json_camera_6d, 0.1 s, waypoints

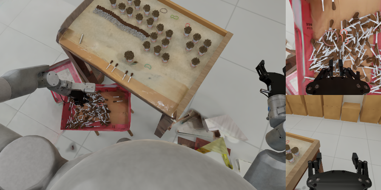R 438 -92 656, 26 -79 55, 96 26 -9, 69. L -281 21 978, 37 31 87, -4 95 -32, 12. Camera 791, 0 -32 -95
{"right": {"position": [0.438, -0.092, 0.656], "rotation": [0.067, -0.554, -0.830, 0.962, 0.255, -0.093], "gripper": 0.069}, "left": {"position": [-0.281, 0.021, 0.978], "rotation": [0.927, -0.089, -0.365, -0.036, 0.947, -0.321], "gripper": 0.012}}

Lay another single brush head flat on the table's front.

{"right": {"position": [0.438, -0.092, 0.656], "rotation": [0.067, -0.554, -0.830, 0.962, 0.255, -0.093], "gripper": 0.069}, "left": {"position": [-0.278, 0.015, 0.960], "rotation": [0.924, -0.096, -0.370, -0.031, 0.946, -0.322], "gripper": 0.013}}
